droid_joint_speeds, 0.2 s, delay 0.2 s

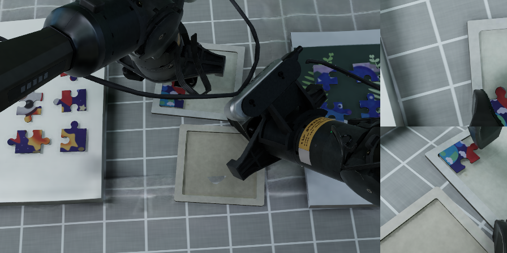R joints 37 113 -37 -17 -31 9, 319 -28 16, 54 55 -64, 71 -70 -1, 0. L joints -36 113 -79 8 42 -29, 375 56 39, 29 -8 -95, -20 -98 2, 33. Camera -25 19 711, 43 2 -90, 1 -100 -2

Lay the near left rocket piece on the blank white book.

[0.00, 0.00, 0.00, 0.00, 0.00, 0.00, 1.00, -0.01, 0.02, -0.02, 0.02, 0.03, -0.06, 0.65]
